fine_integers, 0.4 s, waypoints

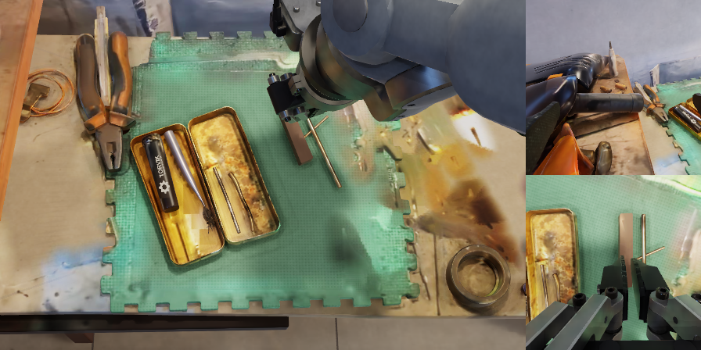R 614 -80 53, 20 8 -98, 33 -94 -1, 9. L 419 224 221, 96 -11 -27, -12 -99 -2, 100. Camera 297 1 705, 36 -6 -93, -2 -100 6
61351,-8005,5290,-30389,-5097,-3247,914,41876,22406,22059,24508,-1669,18683,10040

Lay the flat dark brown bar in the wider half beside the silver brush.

61631,-8036,4652,-30396,-5094,-3393,2074,41876,22406,22059,24508,-1669,18683,10040
